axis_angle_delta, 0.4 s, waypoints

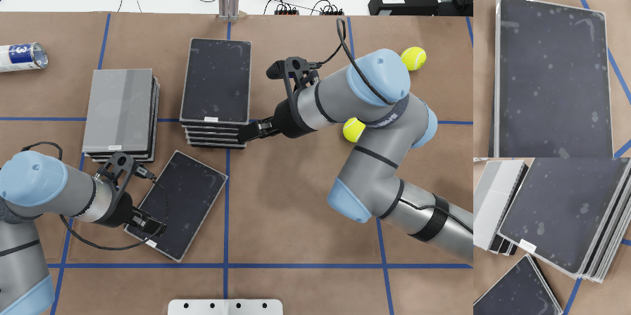R 472 -68 184, 10 50 -86, 39 -82 -43, 87. L 302 169 90, -6 -32 -94, -47 -83 31, 88. Camera 195 -15 793, 35 -2 -94, -1 -100 2

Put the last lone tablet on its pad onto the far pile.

right position: -14.3 7.5 -7.8; rotation: -0.33 -0.53 0.78 36.8
left position: 8.2 0.0 3.0; rotation: -0.69 0.72 -0.08 19.0
